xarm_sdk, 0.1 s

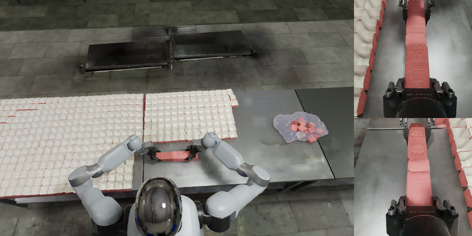R 439 -134 41, 0 53 -85, 100 -1 0, 54. L 440 36 39, -1 -53 -85, -100 0 1, 54. Camera -86 -46 1451, 52 -3 -86, -5 -100 0
right.set_servo_cartesian([438.8, -134.0, 41.0, -179.7, -31.8, 89.4])
right.set_gripper_position(454)
left.set_servo_cartesian([439.6, 36.0, 39.5, 179.3, -31.9, -89.8])
left.set_gripper_position(455)

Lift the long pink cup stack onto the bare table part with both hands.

right.set_servo_cartesian([439.8, -131.7, 33.9, -180.0, -31.9, 89.9])
right.set_gripper_position(363)
left.set_servo_cartesian([439.8, 34.8, 32.6, 179.8, -32.0, -90.1])
left.set_gripper_position(365)
